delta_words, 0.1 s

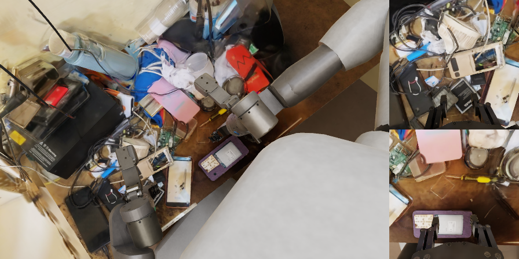R 73 838 269, -17 97 19, 74 0 68, 51. L -140 862 116, -15 91 39, 94 1 33, 41. Camera 940, 0 95 31, 100 0 0

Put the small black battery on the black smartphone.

R close 1 L right 16 down 10 away 4 tipnear 2 cw 2 tipright 1 close 1
